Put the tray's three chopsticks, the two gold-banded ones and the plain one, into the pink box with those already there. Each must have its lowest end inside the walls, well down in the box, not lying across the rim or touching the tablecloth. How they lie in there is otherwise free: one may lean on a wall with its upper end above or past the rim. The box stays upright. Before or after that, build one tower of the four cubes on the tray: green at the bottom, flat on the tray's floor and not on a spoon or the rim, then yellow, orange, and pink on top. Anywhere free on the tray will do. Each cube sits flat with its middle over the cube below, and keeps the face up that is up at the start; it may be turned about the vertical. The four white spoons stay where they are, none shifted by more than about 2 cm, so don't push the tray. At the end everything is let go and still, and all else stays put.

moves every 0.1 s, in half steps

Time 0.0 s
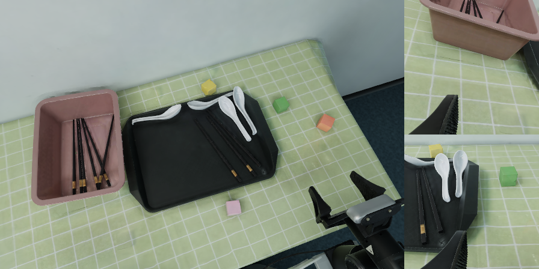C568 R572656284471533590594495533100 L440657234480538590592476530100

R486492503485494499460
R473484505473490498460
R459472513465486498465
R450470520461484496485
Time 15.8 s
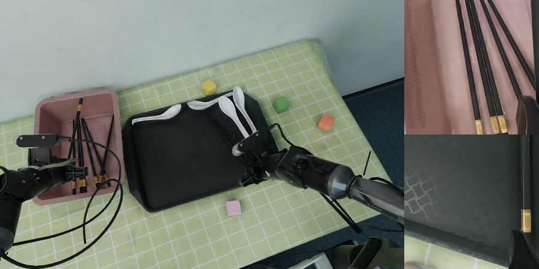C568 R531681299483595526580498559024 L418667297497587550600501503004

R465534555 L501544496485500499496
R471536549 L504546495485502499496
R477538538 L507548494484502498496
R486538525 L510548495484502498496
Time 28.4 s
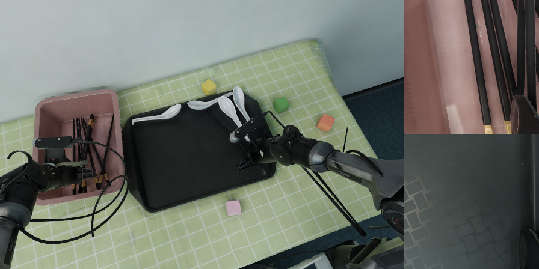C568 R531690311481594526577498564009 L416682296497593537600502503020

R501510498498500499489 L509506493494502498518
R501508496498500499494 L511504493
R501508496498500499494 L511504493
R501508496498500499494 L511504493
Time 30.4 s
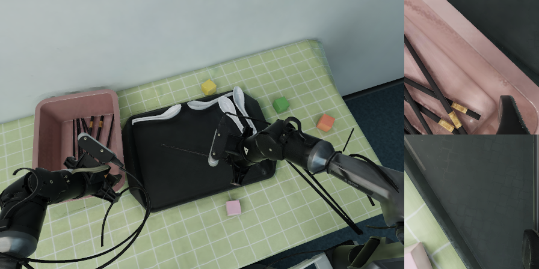C568 R515674300470595512518494598006 L447663288526589538579503439030

R448466480504448501494 L565490479511548498500
R448466479504450501494 L568492478509548499500
R452468480504452501494 L565492479509546499500
R466472483503466503494 L545494483507534498500
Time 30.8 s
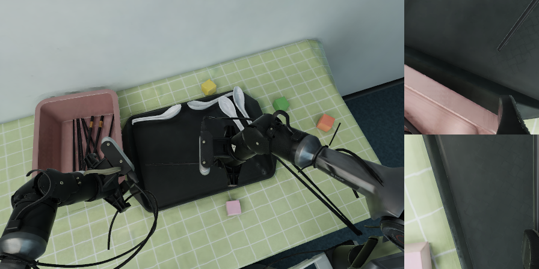C568 R509672298468595505492492599006 L457663286535587535561507421030

R470472484503468503494 L538494484505528498500
R471472485503470503494 L535494485505526498500
R469472486503472503494 L537494486505526498500
R473472486503476503494 L533494487505524498500
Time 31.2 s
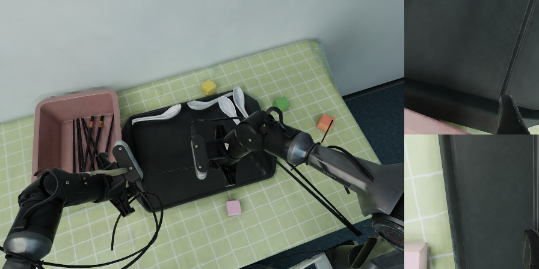C568 R505671297467594501477491597006 L462662284540586532549509413030

R477474487501480503494 L528494489503520497500
R479474488501482503494 L523496489503516497500
R481474489501482503494 L523496489503516499500
R481474489501482503494 L522496491503516499500
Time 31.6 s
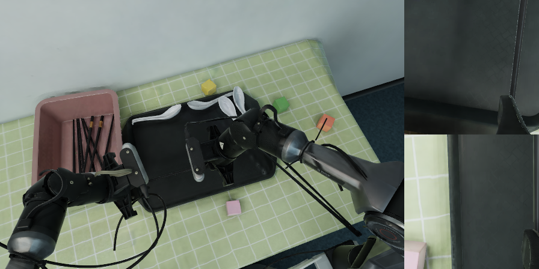C568 R503670296467594498469491595006 L465662283543585529541510409030

R481476489501482503494 L522496491501514498500
R485476490501488503494 L517496496501510496500
R489478489501492503494 L510498497501506496500
R493478491500496504494 L507500498
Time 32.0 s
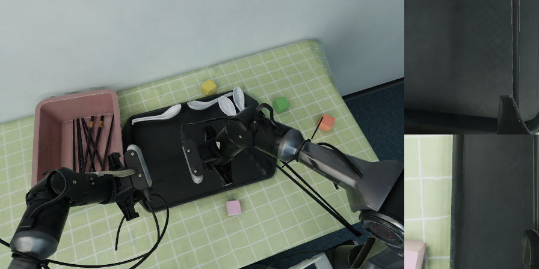C568 R502669296468595497464491593006 L467662282545585528537511408030

R492480493 L505500498
R494480493 L503500497
R494480493 L503500497
R494480493
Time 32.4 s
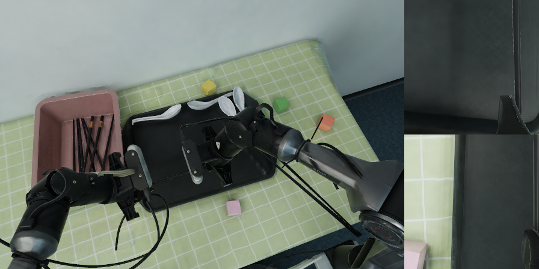C568 R501669295467594496463491593006 L467661282546584528536511407030

R495482496
R496486499
R498494499
hold
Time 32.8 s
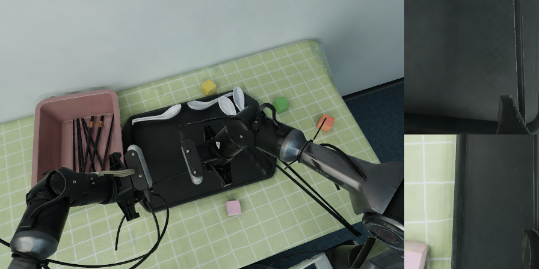C568 R501667295466594496463490592006 L468661282546584528536511407030

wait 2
L511522506
L521542512
L529556519
L529558526
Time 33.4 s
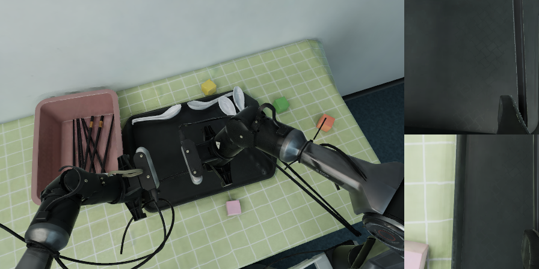C568 R501667295466594496463490592007 L471668282547584525535508407030

L519538522505498504500
L509516516505498504500
L502502511506498502470
L498498510504498501470
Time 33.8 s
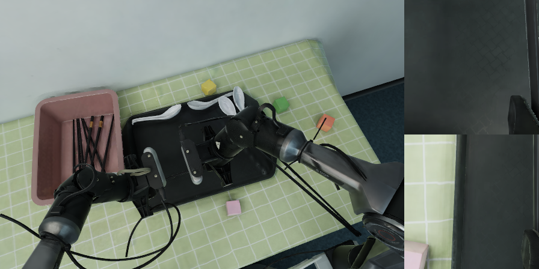C568 R501667295466594496463490592007 L473672284547585526535509407016

L499498508504498501485
L500500506
L498500506
L500500504
R501500503500500500540 L500498504
R501500503500500500540 L500498504
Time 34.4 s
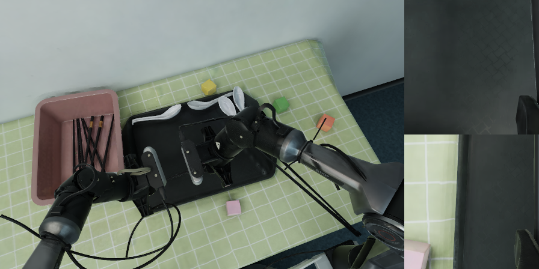C568 R501667294466594496463491592027 L473672285546584527536510407004

R500500500500500500533
R500500500500500500513
hold
hold
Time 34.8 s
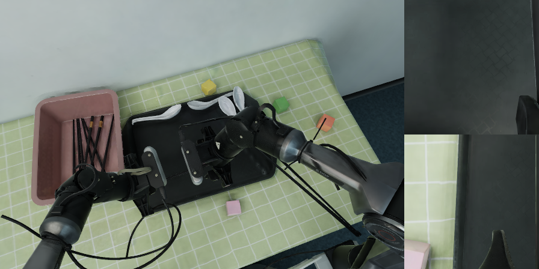C568 R501667294466594496462491592049 L473672285546584527536510407004

hold
hold
R522496510500500500512 L481480493
R546490519500502500512 L465460485
R567492531500510500506 L450442479
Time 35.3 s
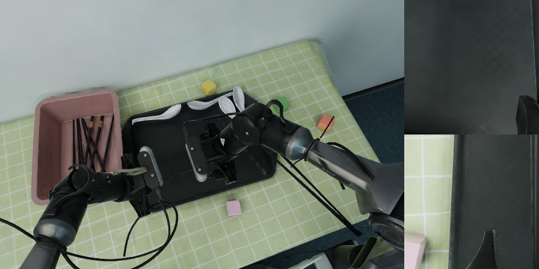C568 R504665297465594498463489592061 L470669284546584528537510407004

R576500537499520497500 L443430475
R575510541494530498500 L435436480500490500496
R569514543494538498500 L428446486498480499497
R564516547494546500500 L427468501496466499497
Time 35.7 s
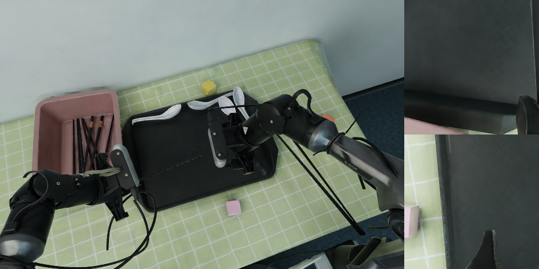C568 R515665303465594501478491597061 L459660283544584531543511410004

R560516550496550500500 L427484511495458496497
R560516552496550500500 L431496519495452496497
R560516552497550501500 L431500524497448497497
R561516553497550501500 L430504527499446497497
